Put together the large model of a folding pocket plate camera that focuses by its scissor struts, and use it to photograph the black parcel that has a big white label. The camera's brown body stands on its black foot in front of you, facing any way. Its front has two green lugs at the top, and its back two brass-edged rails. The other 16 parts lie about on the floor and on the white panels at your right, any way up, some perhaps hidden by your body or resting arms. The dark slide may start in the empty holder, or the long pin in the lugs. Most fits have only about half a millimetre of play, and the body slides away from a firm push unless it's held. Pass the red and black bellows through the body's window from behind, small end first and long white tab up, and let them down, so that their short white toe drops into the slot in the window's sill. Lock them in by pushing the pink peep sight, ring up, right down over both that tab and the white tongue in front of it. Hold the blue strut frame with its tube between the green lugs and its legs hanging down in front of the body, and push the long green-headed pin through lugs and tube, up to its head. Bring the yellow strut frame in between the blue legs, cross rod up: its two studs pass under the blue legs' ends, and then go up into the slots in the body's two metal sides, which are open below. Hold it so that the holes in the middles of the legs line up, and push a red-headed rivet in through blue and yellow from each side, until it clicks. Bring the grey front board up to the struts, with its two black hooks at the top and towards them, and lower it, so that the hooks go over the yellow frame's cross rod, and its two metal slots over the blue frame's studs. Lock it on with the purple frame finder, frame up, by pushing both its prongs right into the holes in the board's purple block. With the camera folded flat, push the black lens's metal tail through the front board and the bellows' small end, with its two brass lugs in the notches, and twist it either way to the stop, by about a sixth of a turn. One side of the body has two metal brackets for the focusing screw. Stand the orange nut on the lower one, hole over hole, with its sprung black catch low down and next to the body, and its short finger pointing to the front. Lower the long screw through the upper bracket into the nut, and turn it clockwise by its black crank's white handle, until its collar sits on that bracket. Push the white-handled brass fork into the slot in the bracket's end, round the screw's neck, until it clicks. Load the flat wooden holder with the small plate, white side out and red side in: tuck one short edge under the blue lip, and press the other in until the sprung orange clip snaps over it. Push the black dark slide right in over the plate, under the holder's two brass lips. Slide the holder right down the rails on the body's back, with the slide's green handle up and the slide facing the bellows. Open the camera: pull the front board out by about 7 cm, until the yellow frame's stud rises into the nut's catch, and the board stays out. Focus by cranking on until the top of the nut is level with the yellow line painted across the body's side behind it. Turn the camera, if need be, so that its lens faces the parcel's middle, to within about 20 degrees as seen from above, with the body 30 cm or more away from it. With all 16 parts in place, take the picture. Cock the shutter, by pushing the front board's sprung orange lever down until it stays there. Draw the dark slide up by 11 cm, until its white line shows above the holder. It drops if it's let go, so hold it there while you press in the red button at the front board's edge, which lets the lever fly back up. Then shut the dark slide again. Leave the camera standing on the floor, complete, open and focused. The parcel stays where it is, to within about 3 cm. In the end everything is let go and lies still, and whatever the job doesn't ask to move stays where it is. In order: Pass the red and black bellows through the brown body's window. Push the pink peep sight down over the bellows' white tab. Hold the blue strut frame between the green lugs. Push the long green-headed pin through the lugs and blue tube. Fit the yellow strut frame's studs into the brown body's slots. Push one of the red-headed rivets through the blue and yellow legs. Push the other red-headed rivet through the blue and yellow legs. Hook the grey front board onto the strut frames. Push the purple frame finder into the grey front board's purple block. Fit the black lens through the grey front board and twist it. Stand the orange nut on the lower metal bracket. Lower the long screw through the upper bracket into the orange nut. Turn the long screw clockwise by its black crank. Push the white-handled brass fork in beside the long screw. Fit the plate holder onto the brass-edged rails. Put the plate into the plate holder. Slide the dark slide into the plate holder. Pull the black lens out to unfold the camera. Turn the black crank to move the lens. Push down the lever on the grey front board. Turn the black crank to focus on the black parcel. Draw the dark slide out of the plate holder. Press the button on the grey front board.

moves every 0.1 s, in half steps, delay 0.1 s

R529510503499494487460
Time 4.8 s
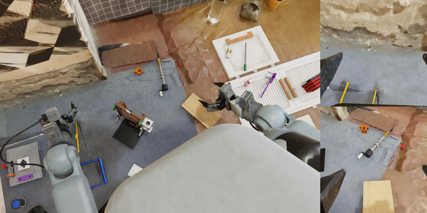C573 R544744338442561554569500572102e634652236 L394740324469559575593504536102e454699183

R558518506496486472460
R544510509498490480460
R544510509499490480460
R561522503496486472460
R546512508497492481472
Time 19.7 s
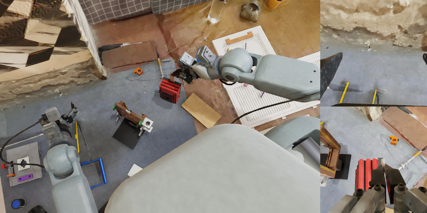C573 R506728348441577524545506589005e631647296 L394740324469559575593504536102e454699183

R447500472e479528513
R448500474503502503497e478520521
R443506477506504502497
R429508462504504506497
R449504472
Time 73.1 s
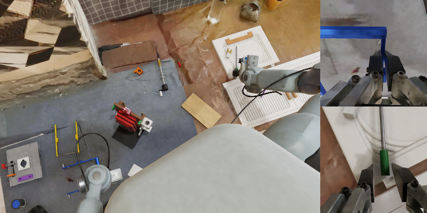C573 R597796386504588547599501489026e618652311 L424784244472595489528497404005e438686164

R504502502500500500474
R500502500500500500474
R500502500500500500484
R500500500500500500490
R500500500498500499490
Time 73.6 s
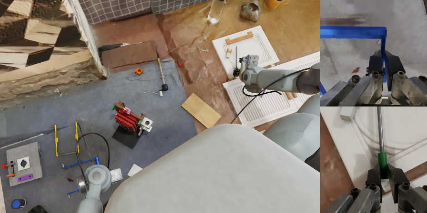C573 R597797387505588548599501489012e618653311 L424784244472595489528497404005e438686164

R500500500498500499490
hold
hold
R501472498
R501444498
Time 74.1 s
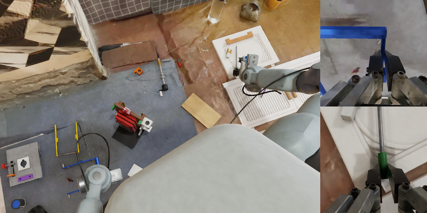C573 R597795386505588546599500489012e619650311 L424784244472595489528497404005e438686164

R497414501
R491402501e545426484
R487438501e529456486
R487480501
R492502493
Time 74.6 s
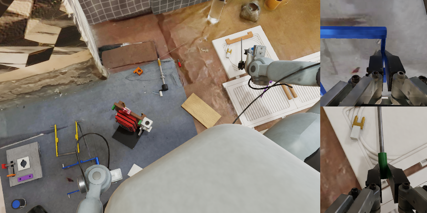C573 R597779387505588547599500489012e626639309 L424784244472595489528497404005e438686164

hold
hold
hold
hold
hold
hold
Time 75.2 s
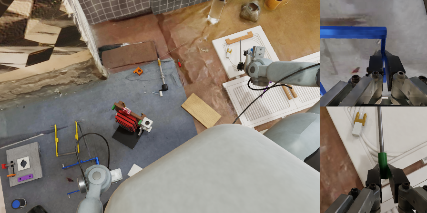C573 R597780386505588547599500489012e626638309 L424784244472595489528497404005e438686164

hold
R480490479498492506490 L513492512507496494496
R462482456495486511490 L524484525512492486496
R454482444493484512490 L525480534514490482496
R468492461495490507490 L511488522508494490496
R468490461495488507490 L512488522510494491496
R460484451494486508490 L527486528512492486496
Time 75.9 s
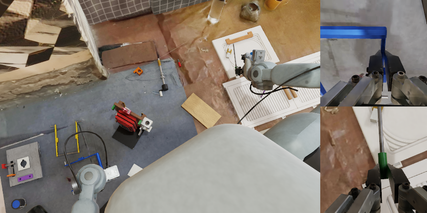C573 R588775377493590543600508500012e629633307 L429781250484599496534502406005e439686162

R454482442492484510490 L528480533513490484496
R467492460494488508490 L515488521509494489496
R470490462495490507490 L515488521511494489496
R464486451494486508490 L524486527512490486496
R451482441493482512490 L528482533513490484496e500498496
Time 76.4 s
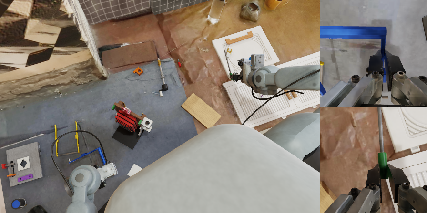C573 R579771366481591538598516511012e631627306 L435777256496600506542507409005e441686161

R471490460495490507490 L515488521508494490496e490494498
R470488462495490507490 L511488520508494490496
R460484451494486510490 L522482531512492486496
R453482442491484511490 L522480535515490485496
R473490461495490507490 L516488519509494489496
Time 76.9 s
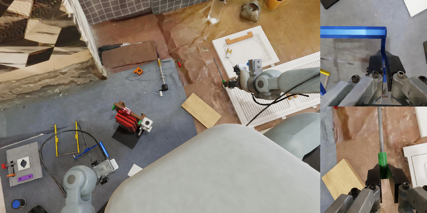C573 R569767354469590530594525522012e632622305 L440774263508598516549510413005e442686160

R472488463495490507490 L516490519509492489496e502498494
R462486450494486508490 L523484529512490486496e505498493
R453482442494484510490 L523482529513490484496
R471490460495490507490 L514488519508494490496
R472488463495490507490 L516490519508494490496
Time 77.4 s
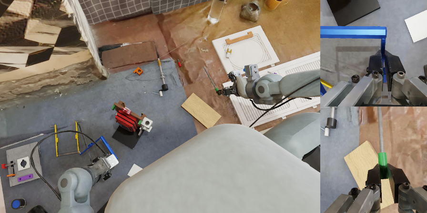C573 R561763344460589523590532530012e633619305 L445770269517595525556511418005e446687159

R461484452494486510490 L525484530512492486496
R453480440491482511490 L526482532514490482496
R473490461493490506490 L514490519509492489496
R471488464495490507490 L513492516508492490496
R461484452494486510490 L524486525511490485496
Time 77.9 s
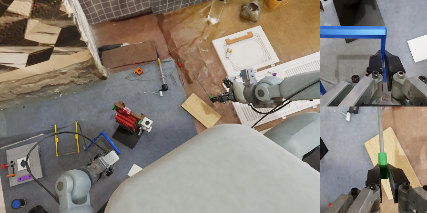C573 R553759334452587514583540538012e633618305 L450767275526590536563512423005e450688159

R453480440493484512490 L527484530514490482496
R472490463495490507490 L514492519508494490496e510502497
R472488463495490507490 L513494516506492490496e509502499
R461484452494486508490 L524486527511492485496
R451480441493484512490 L527484530514490482496
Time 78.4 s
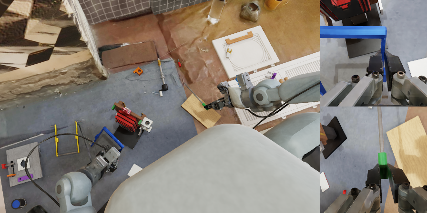C573 R544755322444583504575548546012e633618305 L456763282534582546569511429005e455689159

R468488461494490508490 L515492517509492489496
R470488462495490507490 L515494517506492490496
R462484450494486508490 L521486528511490485496
R447480439491484511490 L528482533514490482496
R467488460494490508490 L515492517508494490496
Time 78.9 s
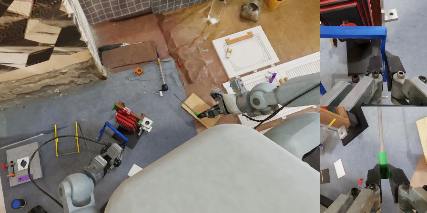C573 R535751310438578493565556551012e633619305 L462758289540572557576508435005e462690160

R467486465494490508490 L515492517508492490496
R461482454494486510490 L520486525512490486496e512500498
R450478443493484512490 L527484528512490481496e507500499
R468486463495490507490e503518493 L517494516506494490496
R467486465495490507490e504522491 L518492518509494489496
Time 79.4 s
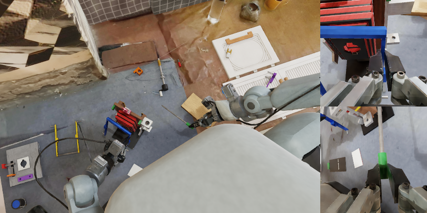C573 R527747300434573482555563554012e632623305 L466755295543562565581506442005e465691160

R458482455495486511490 L526486526511492483496
R453478446493484512490 L524488527511490483496e506500500
R469484464494490508490 L514492519508492490496e487496495
R471486475497492507490 L510502502
R474488474497492507490 L507502499
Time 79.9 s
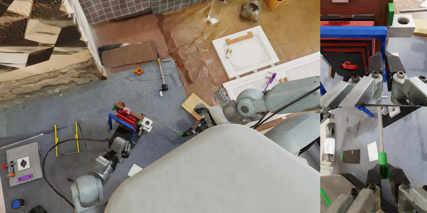C573 R519744291432568473545569557012e632628304 L470752300545552573585502447005e466691160

R472488473497492507490
R479490476498494506490 Le480496496
R482490482497496503490 Le476496495
R485492485497496503490
R486494488498496504490
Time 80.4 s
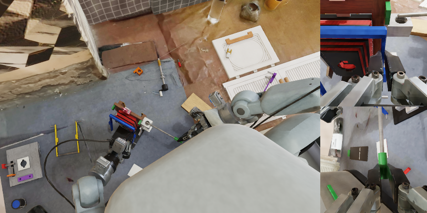C573 R515742286430564468540572557012e631631304 L471752299545552572585502447005e464690159

R487494488498496504490
R487494488
R487494488498496504490 Le485498500
R491496490 Le483498499
R495498496
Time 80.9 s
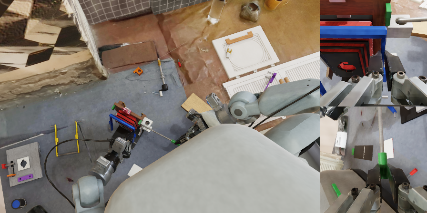C573 R512741283430562465536573558012e631633304 L471752300545552573585502447005e463690159

hold
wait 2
L504500510
L510500519498500499496
L509498515
L508498512
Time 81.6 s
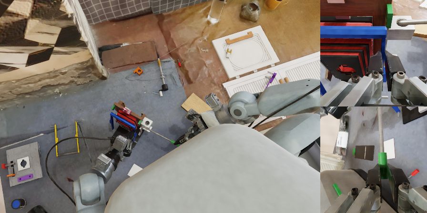C573 R512740283430562465536573558012e631633304 L472752302545553572585501447005e462691160

L508500512
L509498515e490504509
L509498515e486504507
L507500509
L506498511
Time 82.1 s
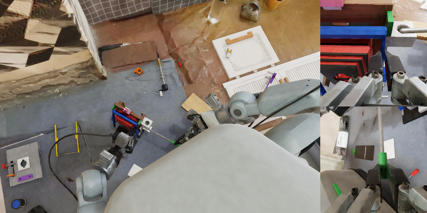C573 R512741283430562465536573558012e631633304 L474752305545553572585501447005e461692162

L506500511
L507500509
L504500506
hold
hold
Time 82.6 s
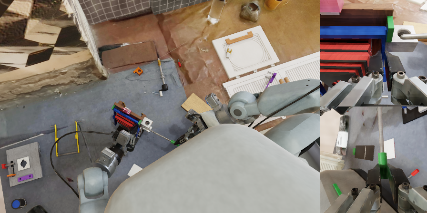C573 R512741283430562465536573558012e631633304 L475752306545553572585501447005e461692163

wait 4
R500502500503504503490
R499504497503510508490 L500498500
R503506493500506504490
R507504494
hold
hold
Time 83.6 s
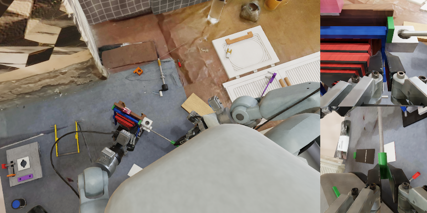C573 R512741282427560469536574558012e631634304 L475752307545553572585501447005e461692163

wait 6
R492500503
R487500505
R483498510
R483500510
R485500511
R485500509
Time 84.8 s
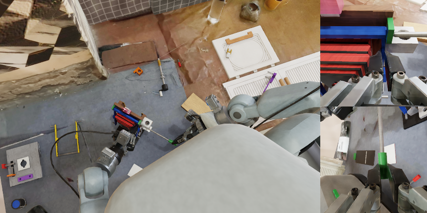C573 R510741283427560468536574557012e631635304 L475752307545553572585501447005e461692163

R485500509
R485498511
R485500509
R488500508
R491498505
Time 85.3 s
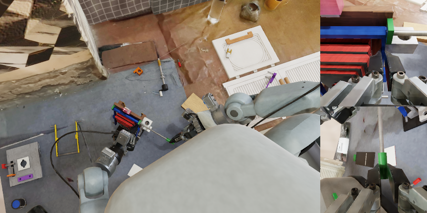C573 R507741285427560468536574558012e630637304 L475752307545553572585501447005e461692163

R497498503
R497498503
R497500503
R497500503
R497498503
R497498503
R497500503
R497500503
R497498503
R497498503
R497500503
R497500503
R503498499
R511498494
R510500496
R512502492
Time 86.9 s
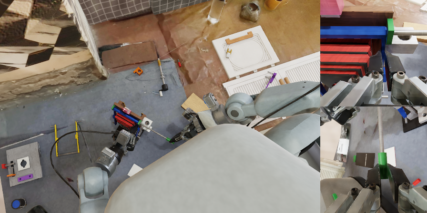C573 R508741285426560469535574558012e630636304 L475752307545553572585501447005e461692163

R513502490
R513502488
R513502490
R513500488
R513500488
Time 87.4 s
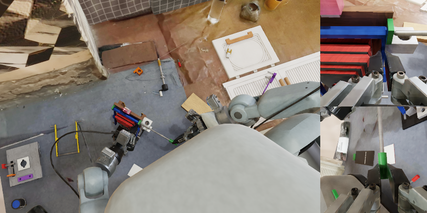C573 R511741284426560469536573558012e631634304 L475752307545553572585501447005e461692163

R508500490
R502500494
R500498496
R500498496
hold
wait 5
